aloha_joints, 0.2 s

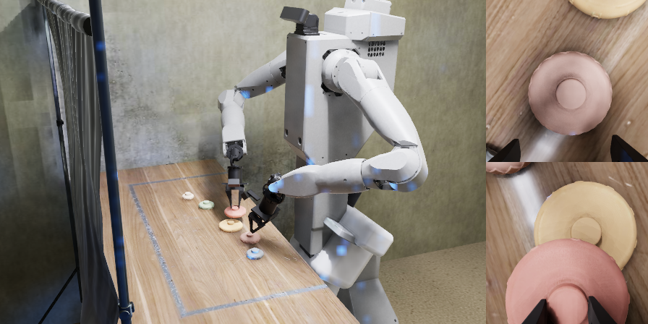R joints -45 -46 88 115 -56 -52 -8, 377 -5 71, 13 39 -91, 93 -37 -2, 26. L joints 9 65 -53 -121 41 46 5, 357 186 69, 23 -37 -90, -82 -57 2, 58. Camera 951 1708 915, -31 -89 -34, -94 33 0
[0.162, 1.138, -0.921, -2.111, 0.714, 0.802, 0.087, 0.65, -0.780, -0.806, 1.540, 2.002, -0.985, -0.906, -0.144, 0.29]

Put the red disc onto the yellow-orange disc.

[0.173, 1.140, -0.920, -2.108, 0.712, 0.798, 0.081, 0.66, -0.841, -0.793, 1.569, 1.999, -1.021, -0.889, -0.168, 0.00]
